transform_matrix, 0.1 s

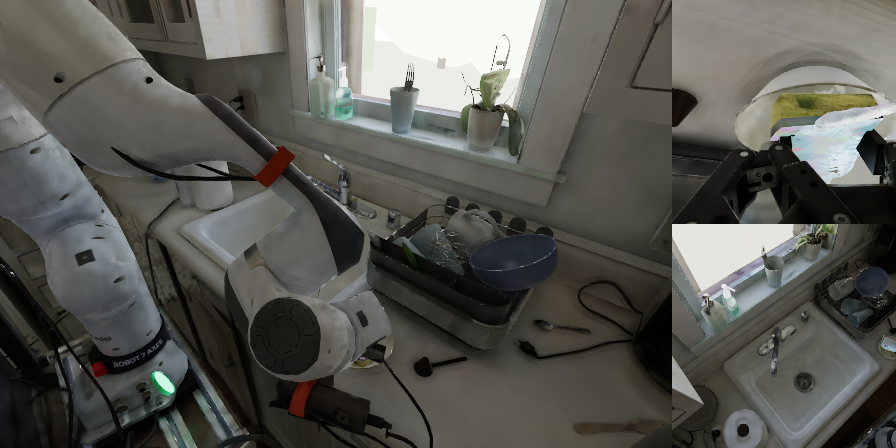R 296 -317 65, 57 25 -79, -41 91 -1, 53. Camera 2 -584 589, 57 61 -55, 72 -69 -1
matrix: -0.714 -0.411 0.566 0.296 -0.326 0.911 0.250 -0.317 -0.619 -0.006 -0.785 0.065; gripper: 0.053

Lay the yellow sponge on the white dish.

matrix: -0.714 -0.411 0.567 0.297 -0.326 0.911 0.250 -0.317 -0.620 -0.007 -0.785 0.065; gripper: 0.012
